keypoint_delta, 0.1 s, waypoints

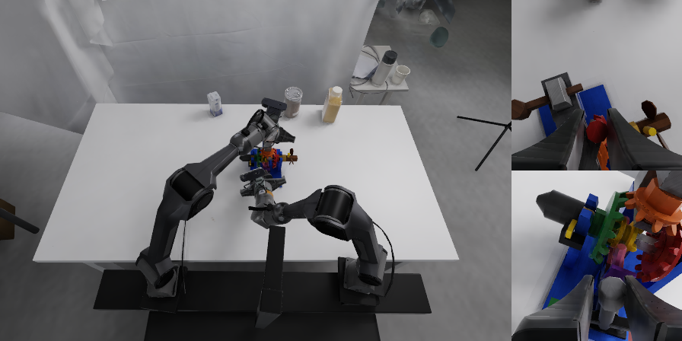R 39 856 509, 0 45 89, 93 -34 16, 23. L 75 747 605, 21 82 54, 93 1 -36, 15. Camera 927, 1 85 52, 100 -2 0

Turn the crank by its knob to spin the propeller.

R500500499504498502496502500 L500500500496499501504500498
